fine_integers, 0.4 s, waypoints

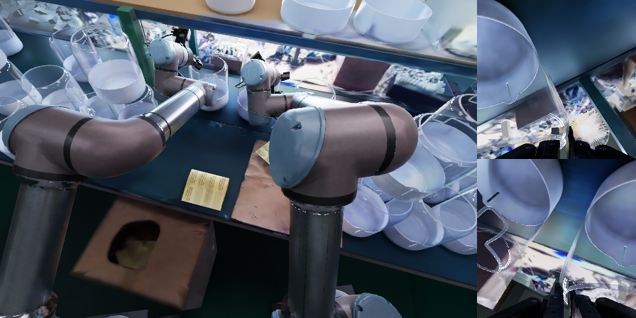R 827 -266 203, 67 -49 -56, 31 87 -39, 8. L 979 76 206, 79 -27 -55, 53 75 39, 9. Camera 72 5 757, 55 -10 -83, -10 -99 5
82722,-26609,20262,1557,22313,-6322,784,97868,7570,20597,8569,19781,944,950

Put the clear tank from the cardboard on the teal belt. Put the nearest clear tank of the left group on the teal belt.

82876,-26632,20247,1536,22289,-6296,0,98023,7585,20170,8570,19817,930,4
